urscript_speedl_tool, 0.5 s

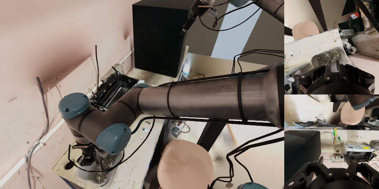R 222 285 842, -43 89 16, -35 0 -94, 87. L -171 577 263, 0 100 0, -59 0 -81, 22. Camera 711, 0 67 75, 100 0 0

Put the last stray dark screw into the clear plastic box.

speedl(in_tool([0.000, 0.000, 0.000, 0.00, 0.00, 0.00]), a=5) # right
rq_move(1) # right
speedl(in_tool([0.000, 0.000, 0.000, 0.00, 0.00, 0.00]), a=5) # left
rq_move(190) # left
